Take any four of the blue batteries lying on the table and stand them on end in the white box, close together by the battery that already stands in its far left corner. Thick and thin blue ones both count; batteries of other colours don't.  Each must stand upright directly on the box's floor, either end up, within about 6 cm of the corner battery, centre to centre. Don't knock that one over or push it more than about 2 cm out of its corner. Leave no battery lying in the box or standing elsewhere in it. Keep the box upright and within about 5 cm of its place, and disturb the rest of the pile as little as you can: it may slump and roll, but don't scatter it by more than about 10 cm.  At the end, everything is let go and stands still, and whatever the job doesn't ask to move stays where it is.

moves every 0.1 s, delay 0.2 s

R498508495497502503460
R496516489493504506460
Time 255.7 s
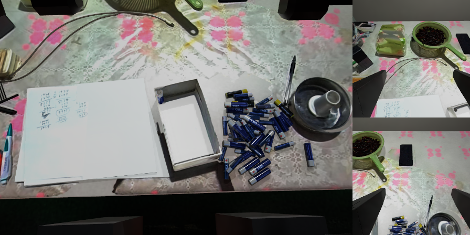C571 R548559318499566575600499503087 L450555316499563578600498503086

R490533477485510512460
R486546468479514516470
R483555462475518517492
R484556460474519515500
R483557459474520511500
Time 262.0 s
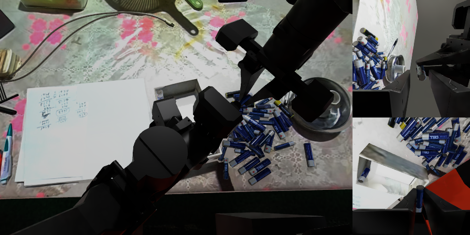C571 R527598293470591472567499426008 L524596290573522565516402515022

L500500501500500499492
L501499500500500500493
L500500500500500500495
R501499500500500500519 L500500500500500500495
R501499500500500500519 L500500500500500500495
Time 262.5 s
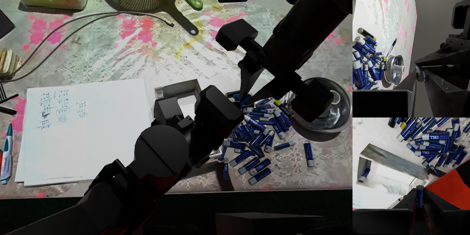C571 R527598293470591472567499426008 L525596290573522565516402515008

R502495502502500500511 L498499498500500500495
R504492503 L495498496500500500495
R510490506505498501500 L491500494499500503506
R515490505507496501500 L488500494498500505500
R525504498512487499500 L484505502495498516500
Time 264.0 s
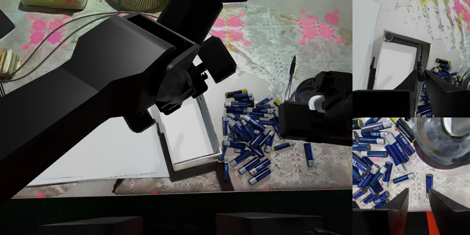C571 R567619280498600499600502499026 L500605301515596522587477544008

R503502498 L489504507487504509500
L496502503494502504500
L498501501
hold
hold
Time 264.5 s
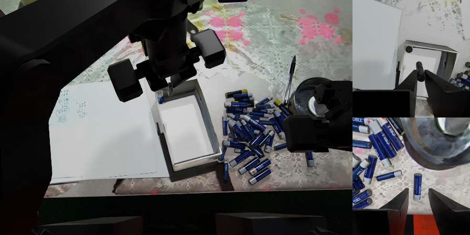C571 R569621279500600499600500502026 L495607304501600499591499540008

hold
R500502500 L500505499
R500505500 L501509499
R500511500 L501520499
R501516500501501500500 L500528499500500501500
R500518500 L500531499
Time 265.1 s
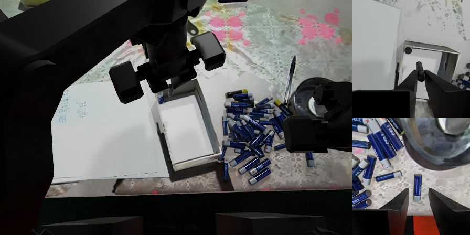C571 R569623279500600499600500502026 L495611304502600500592499540008

R500518500 L501528500
R500514500 L501520500
R500509500 L500513500
R500505500 L500507500
R500504500 L500505500
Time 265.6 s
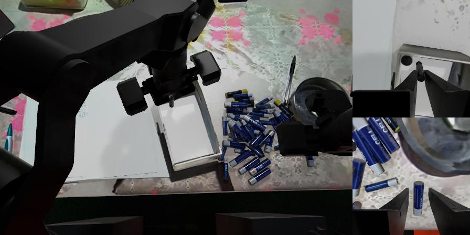C571 R569630279501600500600499501026 L495623303501600500592500540008

R500503500499500500495 L500502500500500500514
R500502499499500501495 L499502499499500500511
R499501500500500500491 L499501499499500500506
R500501499500500500491
R500500500500499500493
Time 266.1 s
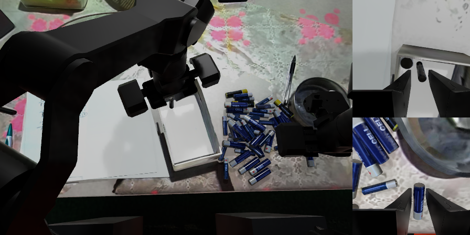C571 R569631279500600500600500501016 L495624303500600499592500540015

R500500500500500500494
R500495500500500500495 L501494500
R499489499500500500495 L500488500
R500479500500500500495 L501477500502499500500
R500473500500500500495 L502468499503499499500
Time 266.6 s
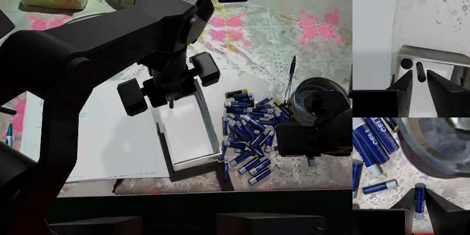C571 R569630279500600501600500501011 L495622304501600500592499540019

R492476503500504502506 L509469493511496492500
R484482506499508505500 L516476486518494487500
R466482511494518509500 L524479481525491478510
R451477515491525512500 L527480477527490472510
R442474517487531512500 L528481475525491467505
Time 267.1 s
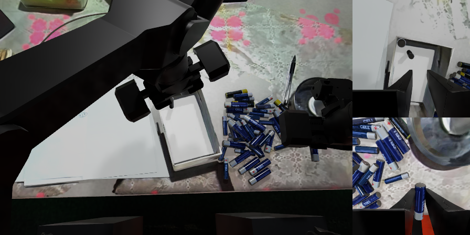C571 R563619282494600497599505490011 L501609299516596523586475545023

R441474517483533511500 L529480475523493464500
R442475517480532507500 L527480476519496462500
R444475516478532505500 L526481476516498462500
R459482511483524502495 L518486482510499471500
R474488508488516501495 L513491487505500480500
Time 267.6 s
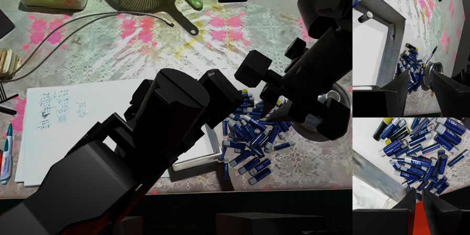C571 R534606291474594478577506436006 L515599287560556558546417533028

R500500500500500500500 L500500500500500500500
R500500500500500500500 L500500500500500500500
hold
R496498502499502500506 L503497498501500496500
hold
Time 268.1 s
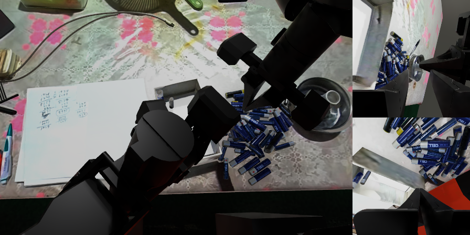C571 R528604292470592473568501427000 L518596285567543560532410529028

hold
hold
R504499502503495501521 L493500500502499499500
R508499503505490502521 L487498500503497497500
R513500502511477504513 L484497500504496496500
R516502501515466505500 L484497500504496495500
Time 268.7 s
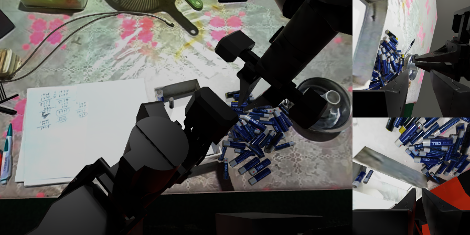C571 R529604293471592474573504432025 L516596285567541562530409528028

R514505497517458505500 L490499500502498497500
R511508494517455505500 L497500500
R510509492516454504500
R511509492515453503500
R511509492515453502500
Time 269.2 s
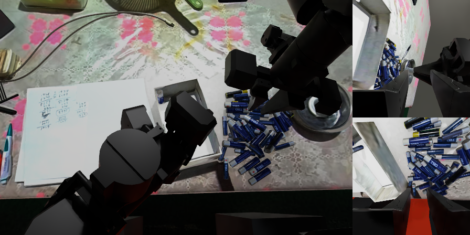C571 R535606290477595480597524499021 L512595285566536566526407526028

R510509493514453502500
R510509493513452502500
R510509492512452501500
R511509492512452500500
R511508493511452499500
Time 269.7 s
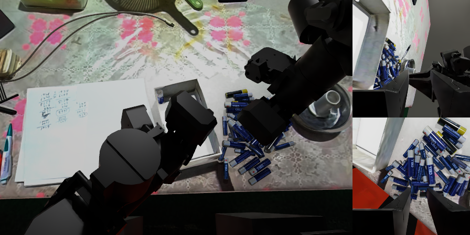C571 R541611287485598487563520575021 L512595285566536566525407526028

R511509493510452499500
R510509492509452498500
R509510491508451497500
R508510490507451497500
R505512488506451496500
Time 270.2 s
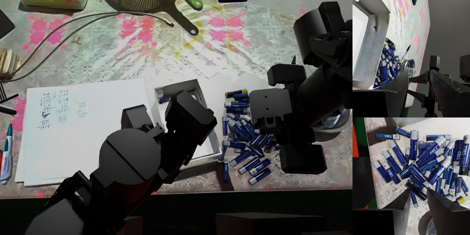C571 R546615283493600494485504599021 L512595285566536566525407526028

R503513487505451496500
R501511490504464497500
R501507494503476498500
R500503497501490499500
R500500499500497499500
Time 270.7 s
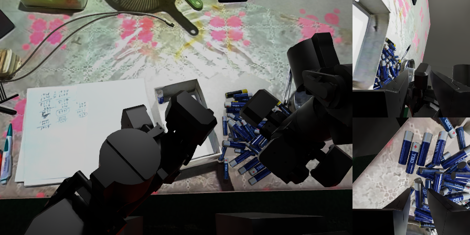C571 R547620278498600499425499566021 L512595285566536566525407526028

hold
hold
hold
hold
R500504500
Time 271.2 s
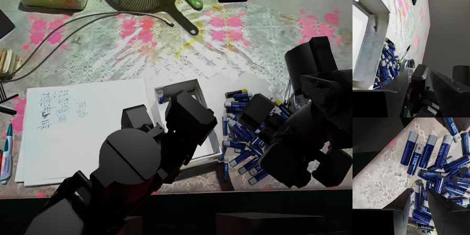C571 R547620277499600499423500564021 L512595285566536566525407526028

R501507501
R501512501
R501516501
R500514500
R500511500
R500506500
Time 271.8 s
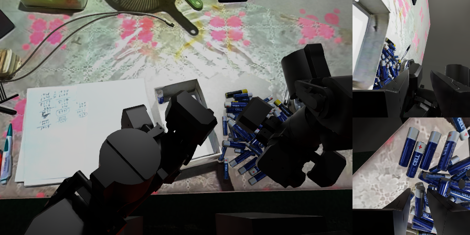C571 R547626278499600499423500564021 L512595285566536566525407526028

R500504500
R500502500501500500495
R500502499500500500495
R500501499500499500492
R500500500500499500493
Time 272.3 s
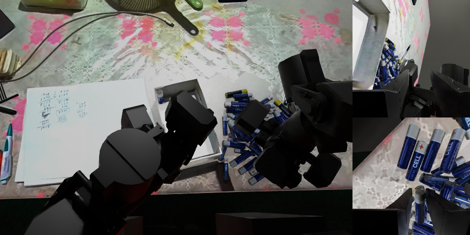C571 R547628278499600500423500564015 L512595285566536566525407526028

R500500500500500500494
R500500500500500500495
R500495500500500500495
R500489501500500500495
R500479501500502500506
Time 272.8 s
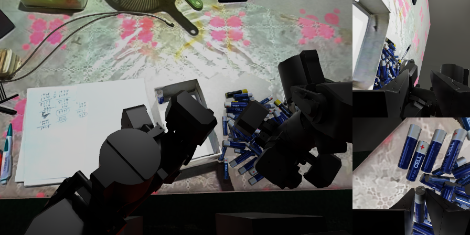C571 R547628278499600500423499563011 L512595285566536566525407526028

R501472501500504501500
R502473506498519502500
R502477512497533503500
R497483513495546504500
R492488510494550505500
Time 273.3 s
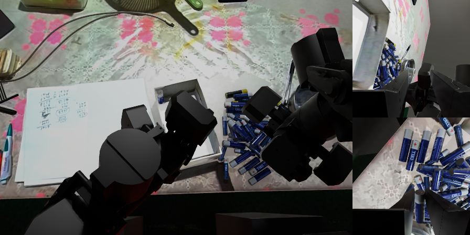C571 R548615281497600497447501585012 L512595285566536566525407526028

R489491508492552504500
R489491508492551503500
R489491508490551502500
R489490508490551502500
R489490508488551501500 L505500498501501500500
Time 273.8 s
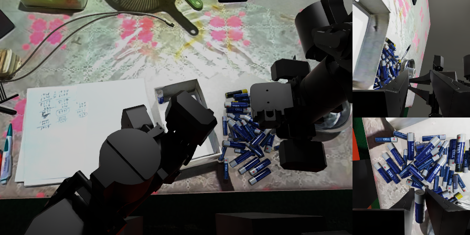C571 R543610286488599491533512594012 L512595285566536566526407526028

R488491508488551500500 L509500496501503500500
R488491508487551499500 L512499495501504499500
R488491507485551498500 L512499495500504499500
R489490508484550497500 L508499497
R489491509484550497500 L502500499
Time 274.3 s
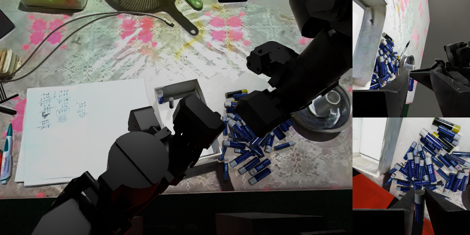C571 R538606289481597484590524537012 L516595283569535563526406524028

R488492506483549496500
R486492506482549495500
R484494503482546494500
R483496501482543494500
R486498500486530495500
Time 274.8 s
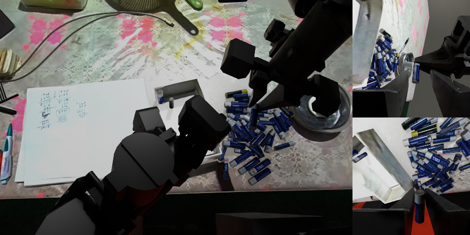C571 R531602293473593476586512451012 L517595283570535563526406523028

R491499501491520497500
R496499500496508499500
hold
hold
hold
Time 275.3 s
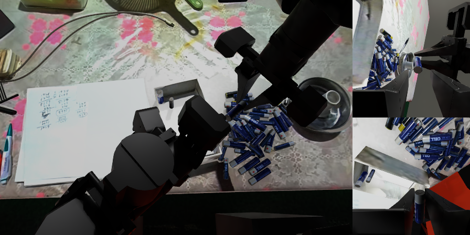C571 R527602292470591472567499426012 L517595283570535563526406523028

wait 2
L503501501
L506502503
L511504507
L514505510
L511504509
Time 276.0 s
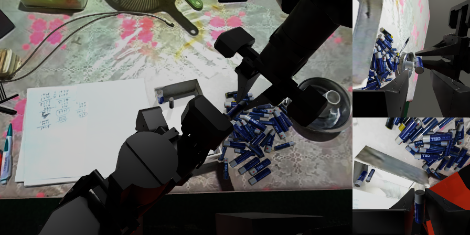C571 R527602293470591472567499426012 L519596284570536562526407524028

L508503506
L504502504500500499495
L502501502500500499495
L501500501501499500491
L501500500500500500491
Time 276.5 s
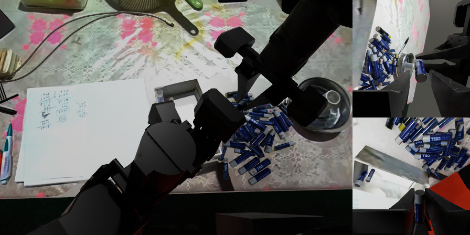C571 R527602293470591472567499426012 L522597287570534563525406523021

L500499501500500500491
L499500501500500500494
R500500500500500500514 L500499500500500500495
R500499501500500500512 L501500500500500500495
R502496502500500500506 L498498498500500500495
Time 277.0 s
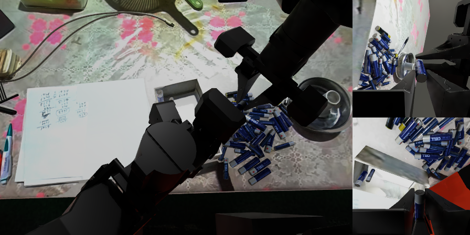C571 R527602293470591472567499426022 L522598287570535562526406524011

R504493503 L495497496500500500495
R507492507500503498500 L491498494497499501506
R510492510499506495500 L488499494495497502500
R511512515499518486500 L482504501482491506500
R510532517499530479500 L478508509471486510500
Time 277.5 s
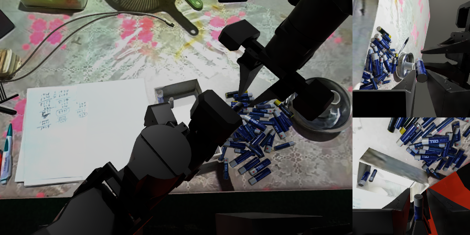C571 R530599295471592473564497423022 L519597285569538562526407527011

R510546518502540475500 L474511513462479513500
R511549519505543475500 L473511513459476514500
R507538514506533482500 L471511514459472514500
R505524510506522489500 L470512514459469515500
R502510505503509495500 L472511513462468515500
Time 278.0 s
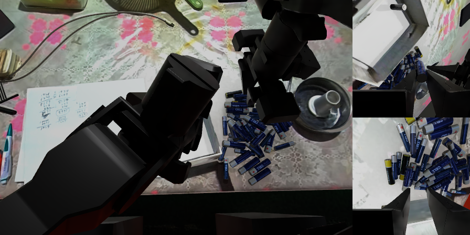C571 R535618304497599487505487401022 L506601291534583543521448583011

R501503502501503498500 L474510512464469515500
L480507508475477512500
L487504505484484509500
L495502502493493504500
L498501501497498501500
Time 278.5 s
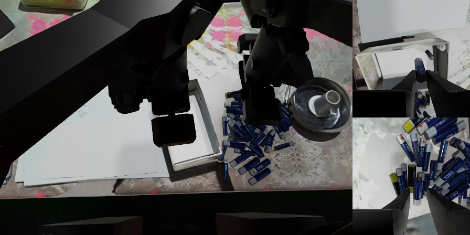C571 R535620304500599489496489401022 L496606296502600503484497599011

hold
hold
hold
hold
R499502500502500500500 L500505499500500499500
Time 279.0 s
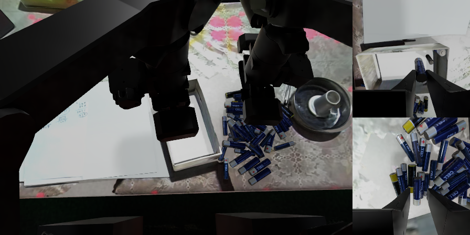C571 R535620304500599489496489401022 L495606296500600501482499598011

R498504499504500500500 L500509499500500498500
R498509498505500500500 L501519499500500497500
R498512498505500500500 L501527500501500497500
R499513499 L501530500
R500512500 L501528501
R500510499 L501520501
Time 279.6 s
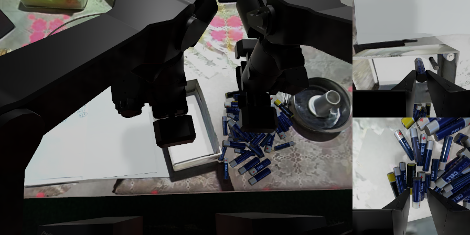C571 R534624303500600496497496400022 L495616296504600502481499598011

R501508499 L500514500
R501506500 L500507500
R500504500 L500504500
R500503499499500500495 L500502500499500500514
R501502499499500500495 L500502500500500500512
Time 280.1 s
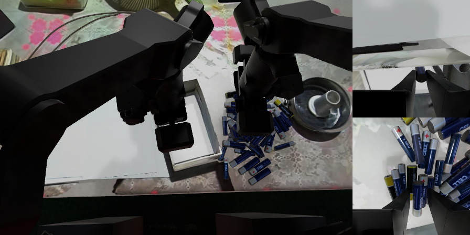C571 R534628303500600496497496400022 L495622296504600502481499598011

R501501500500500500491 L500502500500500500506
R500501500500500500493
R500501499500500500494
R500501500500500500495
R501495499500500499495 L500494500
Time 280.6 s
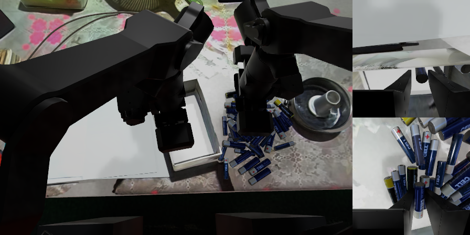C571 R534628303500600496497496400011 L495623296504600501481499598021

R500489500500500500495 L500489500
R499479500500499501495 L501478499501501499500
R499471499499498501506 L502472499502502499500
R497471494496488505500 L509472496512512494500
R493475489493479508500 L516478492520520490500
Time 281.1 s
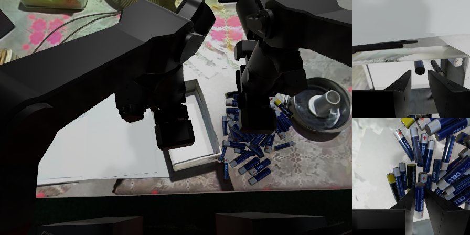C571 R534621303500600496498496400011 L496615296505600503483498598021

R490476485493470514500 L523481489530528487507
R488474483493466518500 L526480487536532486507
R488475482494466520500 L528479486541533487500
R488475483496468521500 L527479485542530487500
R491483487498477516500 L527480485541526488500
